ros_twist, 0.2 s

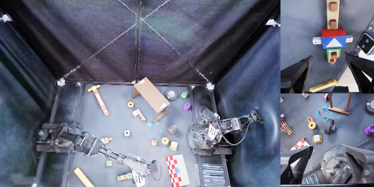R 24 -365 254, 12 52 -85, 86 -48 -17, 61. L -211 9 84, -4 21 -98, -97 -24 -1, 60. Camera -228 6 1245, 42 -3 -91, 1 -100 3

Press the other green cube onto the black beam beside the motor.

right_twist: {linear: {x: 0.000, y: 0.000, z: 0.000}, angular: {x: 0.00, y: 0.00, z: 0.00}}
right_gripper: {position: 0.061}
left_twist: {linear: {x: 0.031, y: 0.121, z: 0.015}, angular: {x: -0.19, y: -0.05, z: -0.08}}
left_gripper: {position: 0.061}
